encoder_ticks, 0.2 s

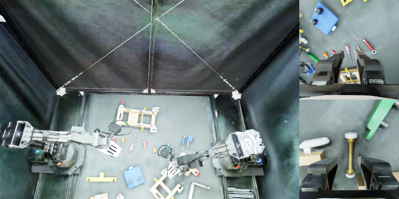R joints 9 8 35 0 44 56, -61 -150 18, 0 1 -100, 70 -72 -1, 30. L joints 0 -21 32 0 66 -63, -5 186 187, 0 -22 -98, 47 86 -19, 20. Camera -215 28 1236, 44 -2 -90, 1 -100 3
2154,2142,2447,2049,2553,2687,30,2052,1811,2417,2046,2798,1336,20

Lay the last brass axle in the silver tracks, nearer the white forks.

2154,2148,2446,2051,2555,2686,0,2052,1811,2417,2046,2798,1336,21
